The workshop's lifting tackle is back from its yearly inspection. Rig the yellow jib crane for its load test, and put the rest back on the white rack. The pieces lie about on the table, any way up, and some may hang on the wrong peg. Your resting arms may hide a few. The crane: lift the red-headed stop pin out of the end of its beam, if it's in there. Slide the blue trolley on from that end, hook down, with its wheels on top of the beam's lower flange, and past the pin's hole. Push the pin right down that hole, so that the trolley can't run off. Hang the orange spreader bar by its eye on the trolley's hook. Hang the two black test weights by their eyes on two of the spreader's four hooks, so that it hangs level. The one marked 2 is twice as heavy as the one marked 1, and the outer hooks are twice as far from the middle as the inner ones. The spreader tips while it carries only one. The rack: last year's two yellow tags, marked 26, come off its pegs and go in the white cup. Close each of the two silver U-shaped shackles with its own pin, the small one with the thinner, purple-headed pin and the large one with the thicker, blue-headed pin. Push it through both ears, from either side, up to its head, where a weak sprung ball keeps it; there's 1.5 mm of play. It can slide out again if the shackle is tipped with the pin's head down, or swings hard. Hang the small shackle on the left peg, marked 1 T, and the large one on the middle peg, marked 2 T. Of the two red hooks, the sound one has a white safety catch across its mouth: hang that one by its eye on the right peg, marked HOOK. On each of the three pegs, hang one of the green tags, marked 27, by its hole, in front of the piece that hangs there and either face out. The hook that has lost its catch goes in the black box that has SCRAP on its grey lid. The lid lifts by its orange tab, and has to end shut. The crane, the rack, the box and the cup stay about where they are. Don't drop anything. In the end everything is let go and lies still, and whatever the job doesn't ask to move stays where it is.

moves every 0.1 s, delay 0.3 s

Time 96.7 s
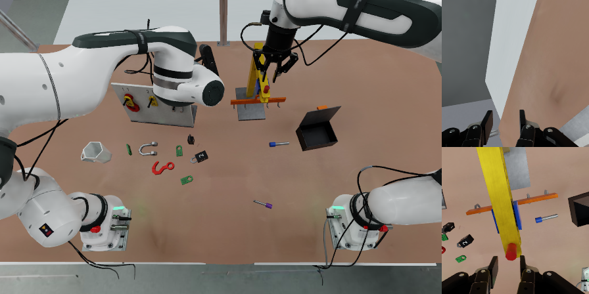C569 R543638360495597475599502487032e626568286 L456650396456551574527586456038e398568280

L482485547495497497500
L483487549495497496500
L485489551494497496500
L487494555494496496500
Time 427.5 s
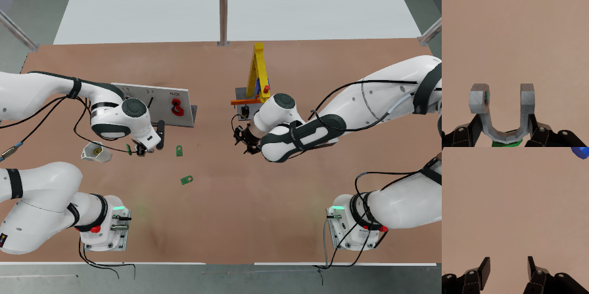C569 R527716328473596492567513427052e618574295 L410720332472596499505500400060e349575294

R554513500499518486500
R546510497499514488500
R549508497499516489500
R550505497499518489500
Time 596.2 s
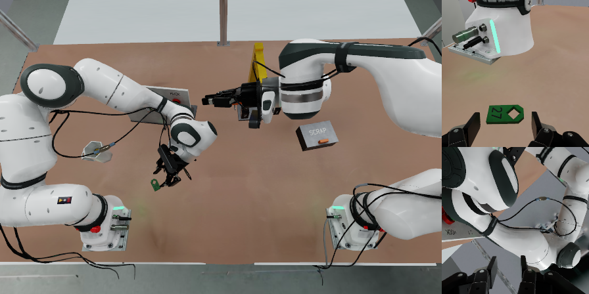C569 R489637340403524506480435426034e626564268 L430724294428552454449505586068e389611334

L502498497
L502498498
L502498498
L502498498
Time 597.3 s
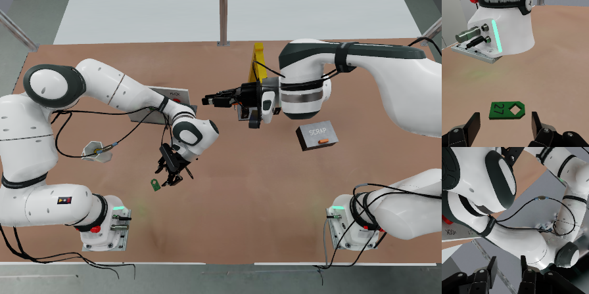C569 R489637340403524506480435426034e626564268 L431724293428552453448505585068e389613334

hold
hold
hold
hold
hold
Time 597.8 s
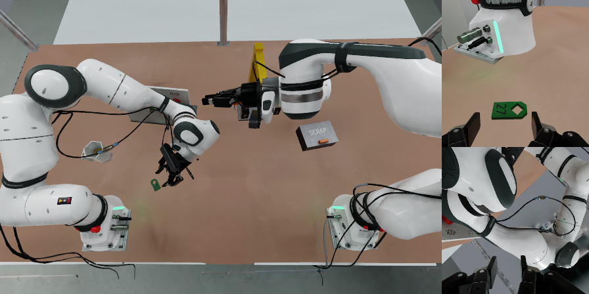C569 R489637340403524506480435426034e626564268 L432724293428551453448506585068e390613334

hold
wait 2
L503499497500499497519
L506499493499498495519
L508499491499498493519
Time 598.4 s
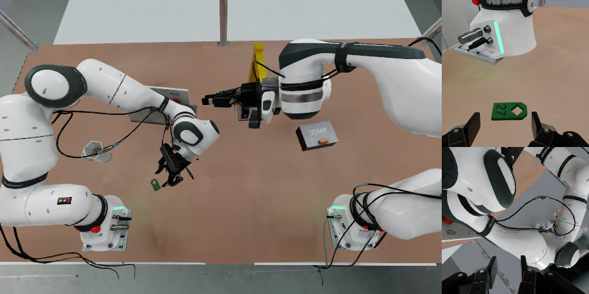C569 R489637340403524506480435426034e626564268 L432724293428551452448506585068e390613334

L506499492500498493507e482502503
L501496494504499489500e471492500
L497495496508499486500
L494496499511500485500
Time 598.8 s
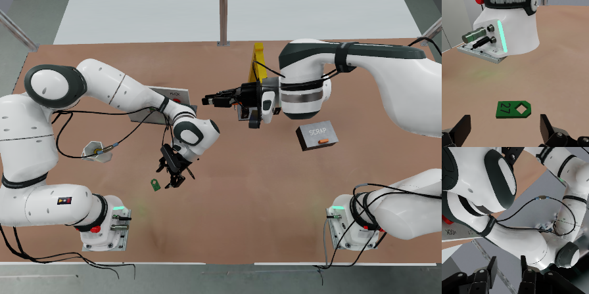C569 R489637340403524506480435426034e626564268 L434723292430552451447507584086e388612334

L490497503512501486500
L489500505512502489500
L490502506511503491500
L492504506510504493500e481487493
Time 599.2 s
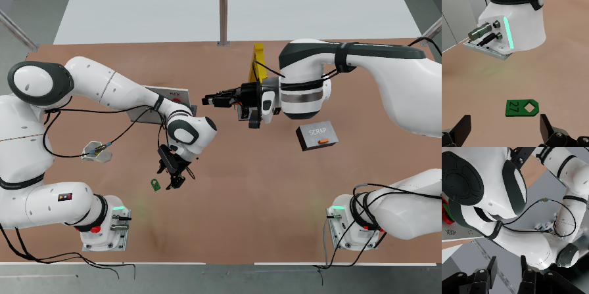C569 R489637340403524506480435426034e626564268 L435721290437560451445510583086e383610334

L494504506509504494500e485492495
L496505505507503495500
L498505504506502496500
L498506504505501496500
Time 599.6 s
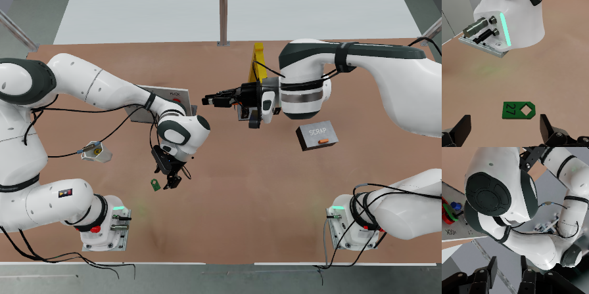C569 R489637340403524506480435426034e626564268 L433720290440566455446508584086e376606332

L499506504505502496500
L499506504505502496500
L499505504504502496500
L499505504504502496500
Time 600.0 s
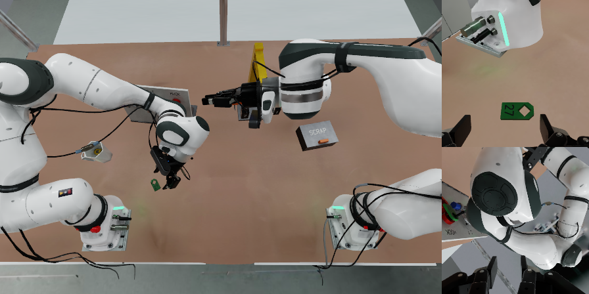C569 R489637340403524506480435426034e626564268 L433720290440567456446507584086e376605332

L499505504504502496500
L499505504504502496500
L499505504504502496500
L499504503504501496500
L499503502503500497500
L499501501
hold
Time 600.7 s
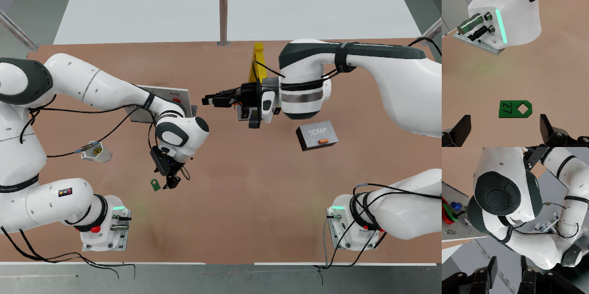C569 R489637340403524506480435426034e626564268 L433721291441569459448506585086e375605332

hold
hold
L500501502
hold
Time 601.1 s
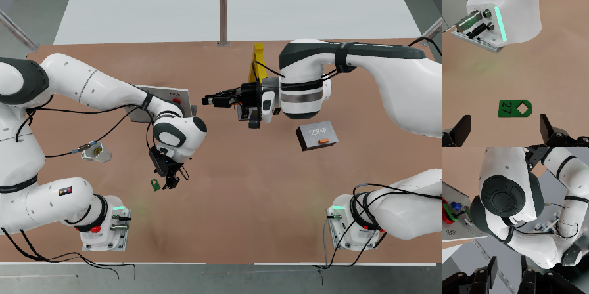C569 R489637340403524506480435426034e626564268 L432721291442570459448507585086e373605332

hold
hold
L497505497
L494509493
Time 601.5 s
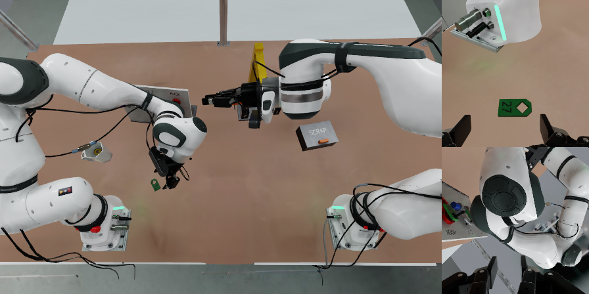C569 R489637340403524506480435426034e626564268 L433721291442571459448506585086e373605332

L490513489
L488516487
L488516488
L491512491
L493510494
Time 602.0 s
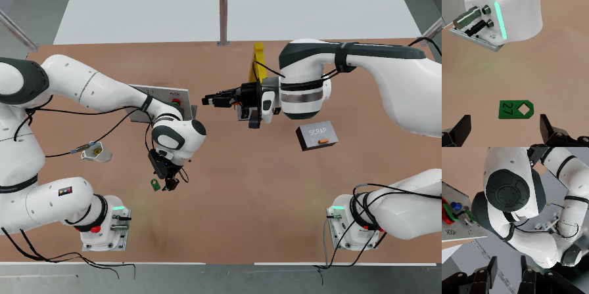C569 R489637340403524506480435426034e626564268 L431723289442572460448506585086e373605332

L495509495
L495510496
L495509496
L495509495
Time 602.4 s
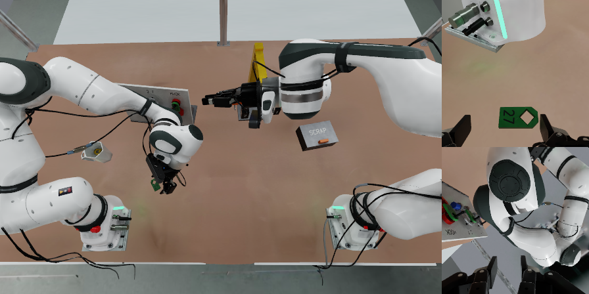C569 R489637340403524506480435426034e626564268 L428726287442571461448505585086e373606332

L495508495
L496507496
L497506496
L498505497
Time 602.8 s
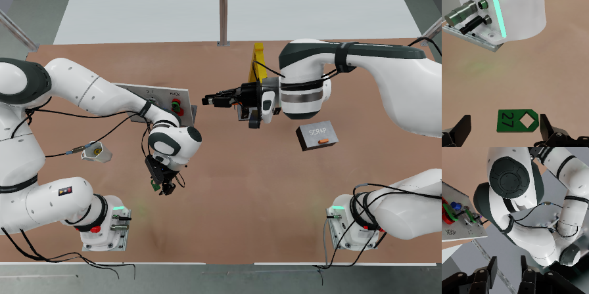C569 R489637340403524506480435426034e626564268 L427728286442572461448505585086e372606332

L499504498
L500504498
L500504498
L500503498
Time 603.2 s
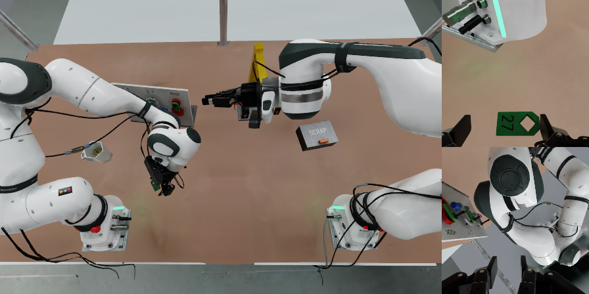C569 R489637340403524506480435426034e626564268 L426729285442572461448505585086e372606332

L500503498
L501503498
L501502498
L501502498
L501502498
L501502498
L501502498
L501502498
L501502498
L501502498
L501501498
L502501498
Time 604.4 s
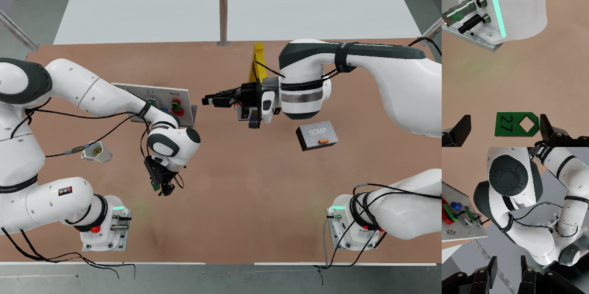C569 R489637340403524506480435426034e626564268 L426729285442571460448505585086e372606332

L502501498
L502501498
L502501499
L502501499
L502501499
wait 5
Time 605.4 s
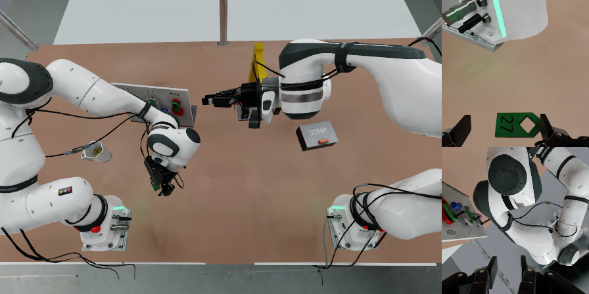C569 R489637340403524506480435426034e626564268 L426730285442571460448506585086e372607333

hold
hold
hold
L496499508503501502460
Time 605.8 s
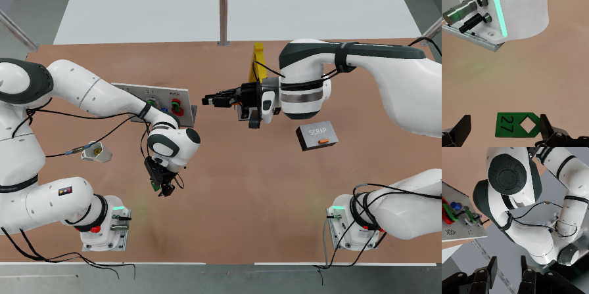C569 R489637340403524506480435426034e626564268 L426730285443571460448506585086e372607333

L491498515505502504460
L491494513505502504460
L491488511503502504460
L493479507502502503460
L493469506502502502460
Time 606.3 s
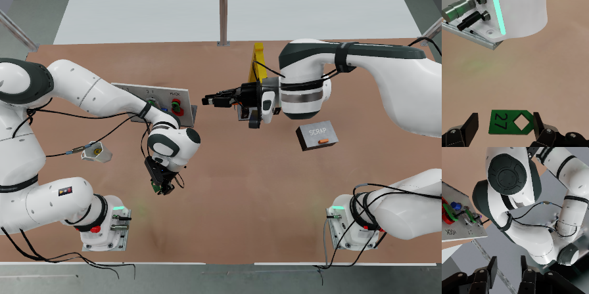C569 R489637340403524506480435426034e626564268 L425730287441571461448503585057e372607333

L494464505502501502460
L492463504501500502460
L489471502
L487479500500500503490
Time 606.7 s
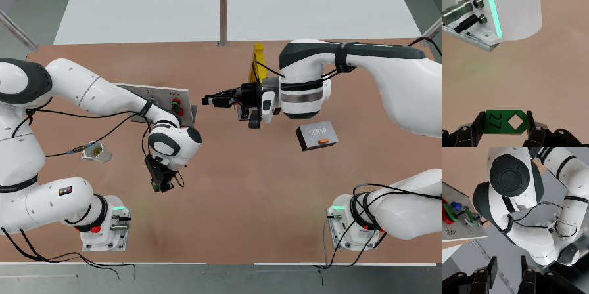C569 R489637340403524506480435426034e626564268 L427726288441572464449502586055e371606332

L486485498500500503490
L486487497500500503490
L486488497499500503490
L486488497500500503490
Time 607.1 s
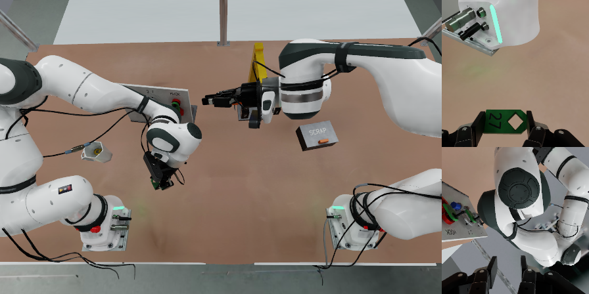C569 R489637340403524506480435426034e626564268 L427722289442573464449501586055e369605331

L486488497500500503490
L486488497500500503490
L487488497500500503490
L487487498500500503490
L488489500500501503490
L489490501
L490491501
L490491501
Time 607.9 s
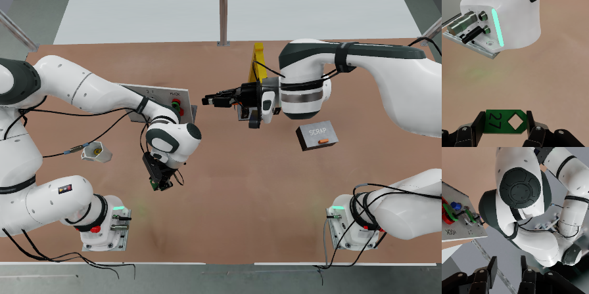C569 R489637340403524506480435426034e626564268 L426721288441572463448502586055e369604331

L490491502
L490491502
L491491502
L491491502
L491491502
L491491502
L491491502
L492493503
L493495503
L495497503
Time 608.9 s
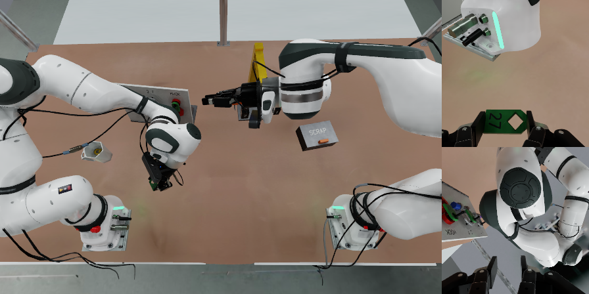C569 R489637340403524506480435426034e626564268 L426720288440571463448501586055e369603330

L497499501
hold
hold
hold
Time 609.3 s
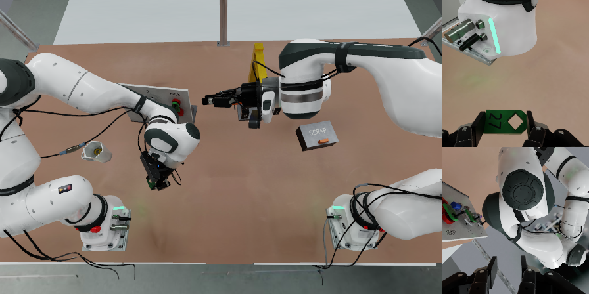C569 R489637340403524506480435426034e626564268 L424719289439570464449500586055e369600329

hold
L496502506503501500490
L491503513507502502490
L483504525514504504490
L476506537520507506490
L478506534519507505490
L477504538522507506490
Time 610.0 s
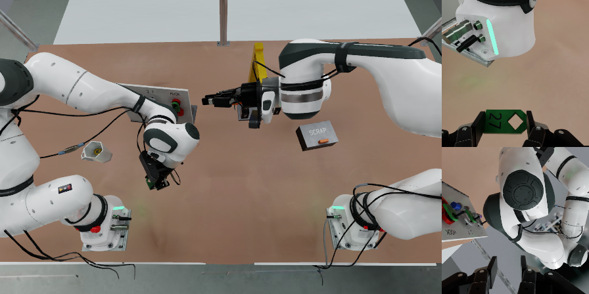C569 R489637340403524506480435426034e626564268 L422719290438570466450497586055e370598327

L476502542524508506490
L482502536521507505490
L482499539522508505490
L482496544524509505490
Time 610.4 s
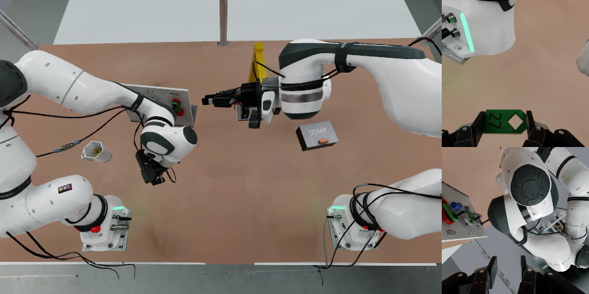C569 R489637340403524506480435426034e626564268 L415720299432571481455480587055e371592323

L487497538521508504490
L487493541522508504490e515479479
L486491545524509504490e516478476
L490492540521508503490
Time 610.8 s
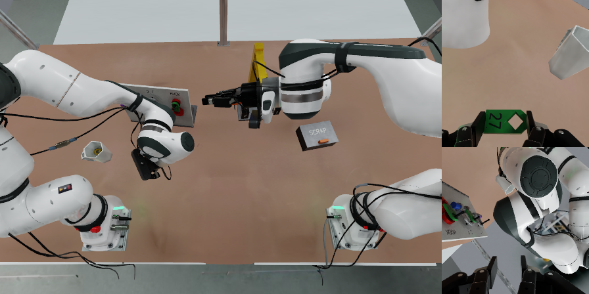C569 R489637340403524506480435426034e626564268 L409719308428569498462463585055e374587318

L490488542522509504490
L491485545524511504490
L495488539521510503490
L496484540522510503490
